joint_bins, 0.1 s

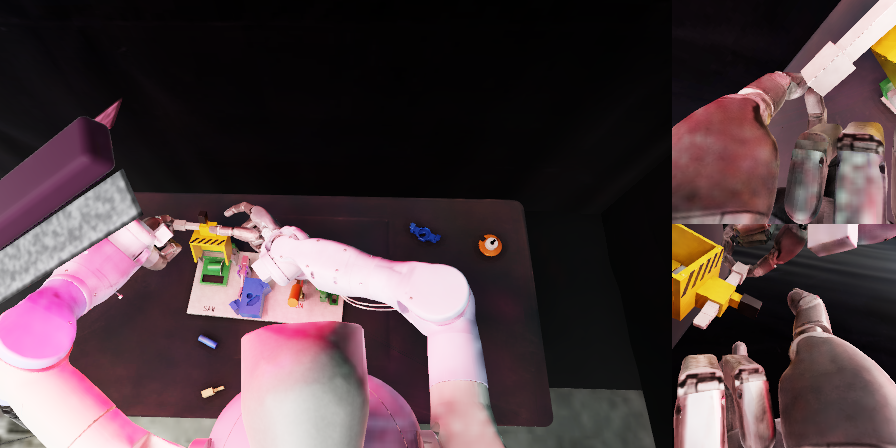R joints 90 -5 -16 70 -4 -34 -14, 524 215 202, 7 95 -31, -74 26 62, 67, tips -60 -50 201, -58 -131 203, -28 -74 101, -8 -76 93, 11 -84 84. L joints 119 -46 -62 74 79 -31 -23, 568 359 129, 78 -44 -44, -46 7 -89, 3, tips -42 89 189, -42 99 188, -28 79 96, -7 80 91, 12 87 82. Camera 74 -35 1201, 41 -1 -91, -3 -100 0

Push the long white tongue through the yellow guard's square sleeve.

128 128 128 128 128 128 128 189 128 128 128 128 128 128 128 128 128 128 128 128 128 128 128 128 128 128 128 129 128 129 9 128 128 128 128 128 128 128 128 128 128 128 128 128 128 128
